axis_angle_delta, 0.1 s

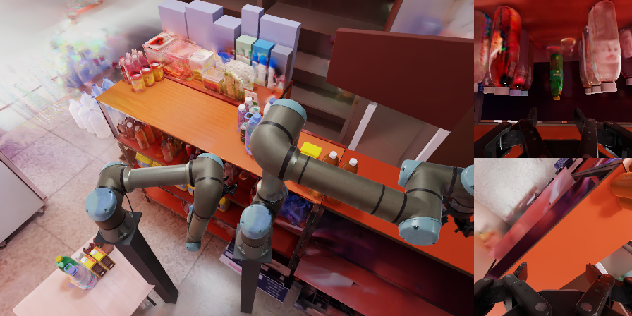R 3 -901 754, 23 -36 -91, 93 37 9, 88. L 408 -158 245, 85 -47 -24, 49 87 0, 60. Camera -480 -291 1541, 63 8 -77, 12 -99 0

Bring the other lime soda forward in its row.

right position: 0.0 0.0 0.0; rotation: 0.28 0.05 -0.96 0.1
left position: 3.2 -2.7 -2.0; rotation: -0.50 -0.59 0.64 0.6; gripper: 6.0
